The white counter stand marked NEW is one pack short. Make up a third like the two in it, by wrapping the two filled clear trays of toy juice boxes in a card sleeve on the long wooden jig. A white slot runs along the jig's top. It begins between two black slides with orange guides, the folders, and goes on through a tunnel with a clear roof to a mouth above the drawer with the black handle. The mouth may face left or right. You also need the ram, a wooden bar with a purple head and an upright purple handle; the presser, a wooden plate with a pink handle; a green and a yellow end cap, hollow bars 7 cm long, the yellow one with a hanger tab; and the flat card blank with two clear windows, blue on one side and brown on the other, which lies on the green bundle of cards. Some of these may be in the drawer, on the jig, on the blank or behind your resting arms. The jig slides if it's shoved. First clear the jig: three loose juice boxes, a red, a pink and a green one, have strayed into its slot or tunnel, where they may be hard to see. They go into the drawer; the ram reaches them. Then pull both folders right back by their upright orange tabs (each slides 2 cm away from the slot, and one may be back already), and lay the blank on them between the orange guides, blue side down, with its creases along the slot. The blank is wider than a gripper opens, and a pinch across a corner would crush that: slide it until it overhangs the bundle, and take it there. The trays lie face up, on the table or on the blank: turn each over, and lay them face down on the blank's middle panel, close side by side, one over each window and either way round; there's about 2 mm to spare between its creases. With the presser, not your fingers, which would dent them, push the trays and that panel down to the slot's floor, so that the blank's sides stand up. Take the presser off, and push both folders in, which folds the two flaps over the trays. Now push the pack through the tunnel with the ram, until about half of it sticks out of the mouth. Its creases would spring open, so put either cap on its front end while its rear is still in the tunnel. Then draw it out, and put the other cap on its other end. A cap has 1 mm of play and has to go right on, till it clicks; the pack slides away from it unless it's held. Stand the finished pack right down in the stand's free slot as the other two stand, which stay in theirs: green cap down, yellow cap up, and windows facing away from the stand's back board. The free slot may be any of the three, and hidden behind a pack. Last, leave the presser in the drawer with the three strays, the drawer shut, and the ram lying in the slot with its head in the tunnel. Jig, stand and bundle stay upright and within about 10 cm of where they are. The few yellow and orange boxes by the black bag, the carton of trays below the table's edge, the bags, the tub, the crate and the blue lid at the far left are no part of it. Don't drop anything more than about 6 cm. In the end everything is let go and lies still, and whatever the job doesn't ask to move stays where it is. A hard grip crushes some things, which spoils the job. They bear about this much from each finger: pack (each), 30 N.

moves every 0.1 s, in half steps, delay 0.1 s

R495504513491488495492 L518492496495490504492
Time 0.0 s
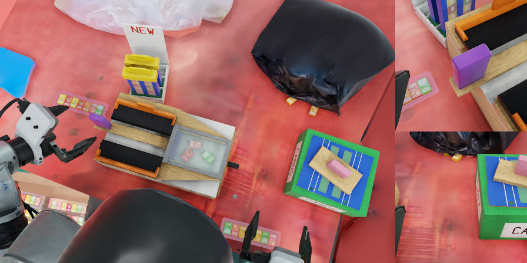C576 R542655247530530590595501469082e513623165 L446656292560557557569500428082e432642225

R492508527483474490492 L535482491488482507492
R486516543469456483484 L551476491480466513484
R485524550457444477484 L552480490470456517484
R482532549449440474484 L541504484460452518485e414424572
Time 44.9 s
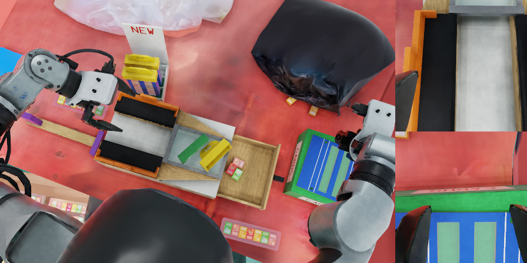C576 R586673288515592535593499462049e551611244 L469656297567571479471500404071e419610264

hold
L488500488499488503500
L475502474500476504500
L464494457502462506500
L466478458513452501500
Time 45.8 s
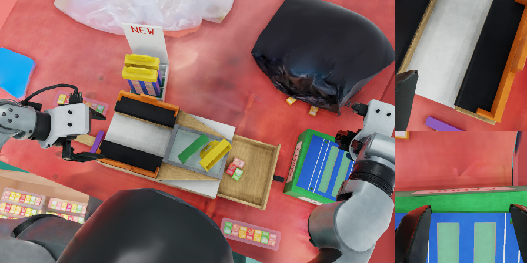C576 R586673288516592536593499462049e551611244 L457656284566575504507498400071e411604243

L494500502
L494504501
L493504499
L495504498
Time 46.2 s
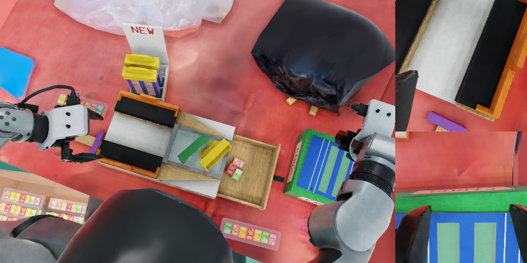C576 R586673288515592536593499462049e551611244 L457655284565576504507500400071e411604241

L495504498
L497504499
hold
hold
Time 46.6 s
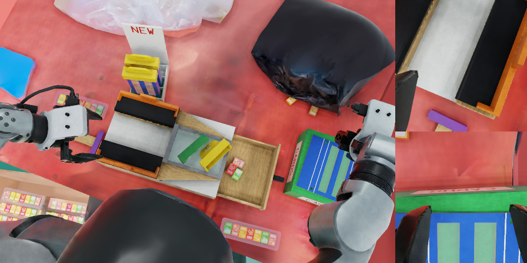C576 R586673288515592536593499462049e551611244 L457656284565576505508500400071e411604241

hold
hold
R501506502504500498500
R501514502506500498500
R502526504510500498500
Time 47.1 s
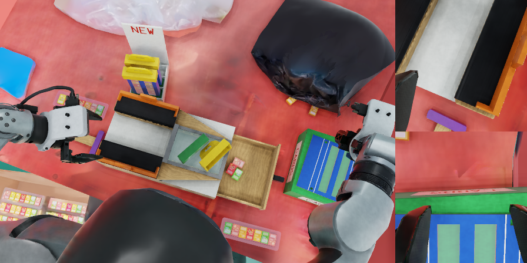C576 R586674288516592536593499462049e551611244 L457656284565576505508500400071e411604241

R499520498509500496500
R497522499514500496500e550530435
R497518497511500495500e547526438
R485506511511496500500
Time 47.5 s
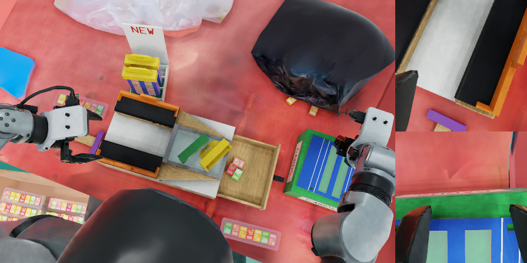C576 R589679285521589540592496461049e554615240 L457656284565576505508500400071e411604241

R480502520505496502500
R495510504
R497506499
R496506495
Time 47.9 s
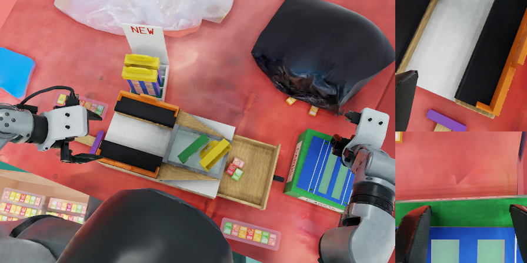C576 R586680288519588543593498463049e557617236 L457656284565576505508500400071e411604241

R488506483
R485506471
R478506464
R476506465498500505500
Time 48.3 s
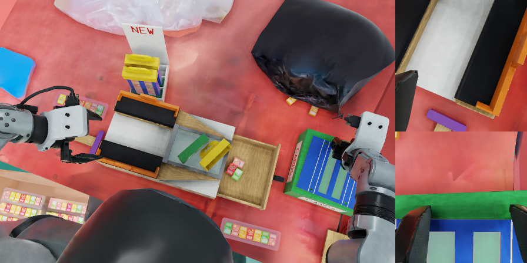C576 R586679285521587544593497463049e559618231 L457656284565576505508499400071e411604241

R478506475498500505500
R482506478496500506500
R485506476496502506500
R487506475
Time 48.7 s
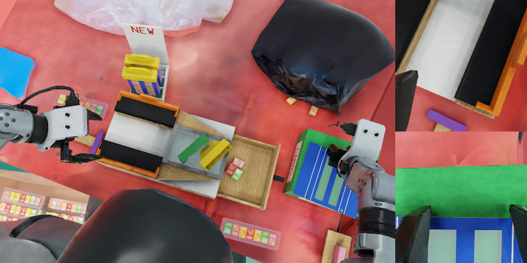C576 R584679282520587544593498463049e562619225 L457656284565576505508499400071e411604241

R487506475
R489506474
R489508474
R490508478
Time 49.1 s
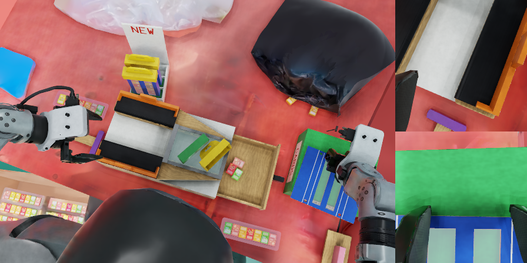C576 R582679279520587544593498463049e563619222 L457656284565576505508499400071e411604241

R493506483
R494506485
R496508486
R497506488
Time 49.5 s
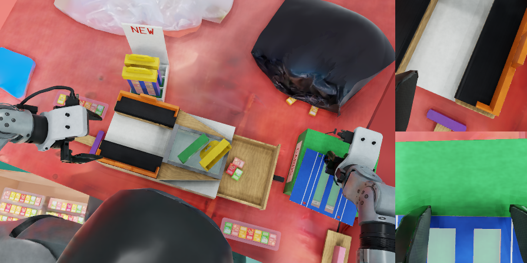C576 R582679279520587544593498463049e563619221 L457656284565576505508499400071e411604241

R497508488
R497508488
R497506488
R498506490
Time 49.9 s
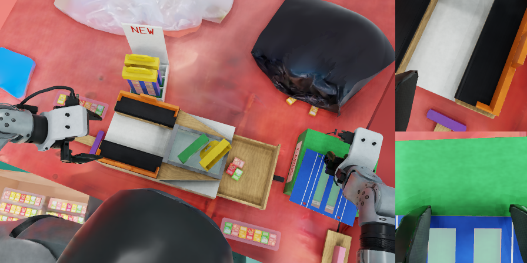C576 R582679278519588544593499462049e563619220 L457656284565576505508499400071e411604241

R499506492
R499506494
R499504494
R499504494
R500504496
R500504496
R500504496
R498502496
R498502496
R498504496
R500504496
R501504497
R498504496
R498502496
R497502499
R499504498
R503492503506500498500
R505482511511500495500
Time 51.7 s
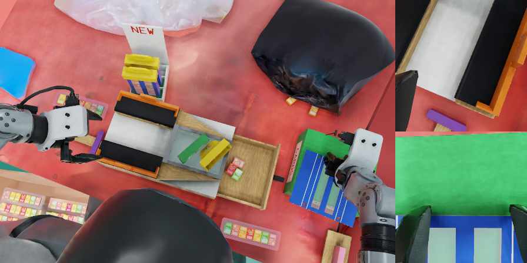C576 R582679278519588544593499462049e564620218 L457656284565576505508499400071e411604241

R504464514526500489500
R504446520539500485500
R497424514555498481500
R489404516568496477500
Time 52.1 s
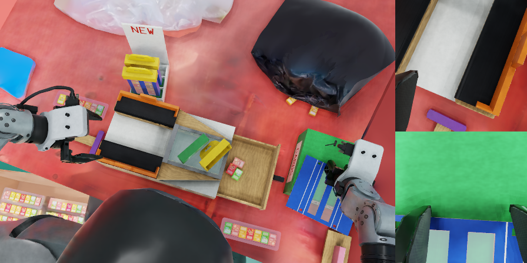C576 R582679272524582552592497462049e564620209 L457656284565576505508499400071e411604241

R482404508556490469492
R476412506541486463492
R469424479524478446484
R461436451520474435488
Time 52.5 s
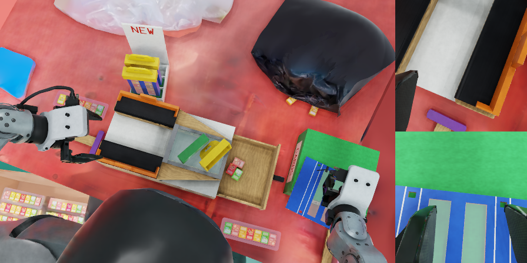C576 R578672266533569565593488465039e564618196 L457656284565576505508499400071e411604241

R456442449518468427494
R451448458518466427500
R456460465516464427500
R457470462514464426500
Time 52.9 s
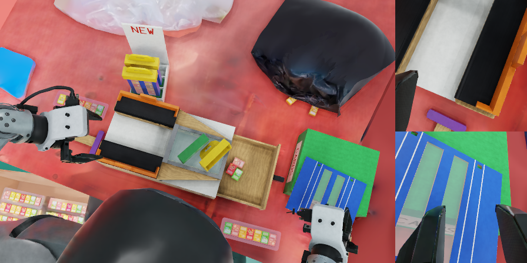C576 R573668251548552571584450480030e561613185 L457656284565576505508499400071e411604241

R463486470512466427500e473530473
R468500477510466428500e469544479
R476512484506466428500
R480520489503466427500
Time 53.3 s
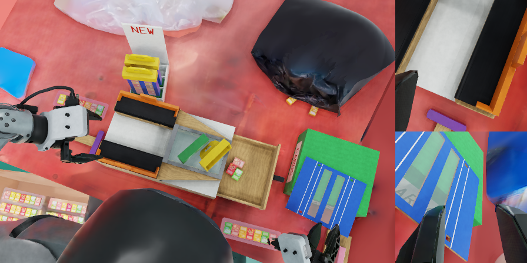C576 R569669243552528581557418492030e556619181 L457656284565576505508499400071e411604241

R483534496501466428500
R485542500501466428500
R489542505500472439500
R492540508499476452500
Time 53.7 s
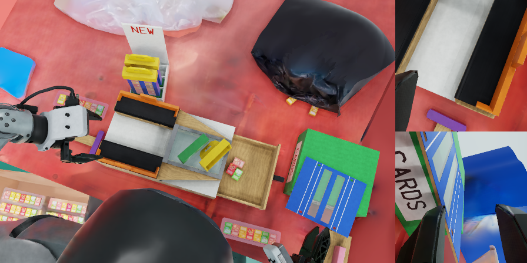C576 R568675242546506589516401499030e551629183 L457656284565576505508499400071e411604241

R494522507500484474500
R493510503500490491500
R491500504501494502500
R490498507502494506500
